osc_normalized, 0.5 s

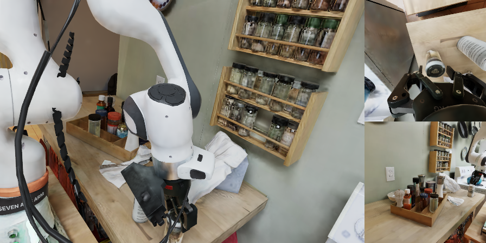R 282 -240 79, 25 -6 -97, 21 98 0, 70. Camera -74 -515 520, 69 62 -37, 71 -68 18

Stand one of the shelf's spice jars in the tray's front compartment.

[0.070, 0.021, 0.581, -0.003, -0.143, 0.041, -0.56]
